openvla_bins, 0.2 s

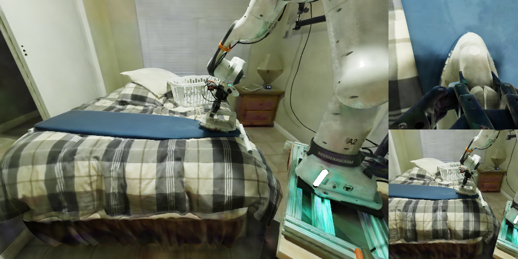R 110 -98 968, -38 80 47, 9 -47 88, 32. Camera 493, 1 -89 -46

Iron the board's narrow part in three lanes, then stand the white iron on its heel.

128 128 128 128 128 129 0
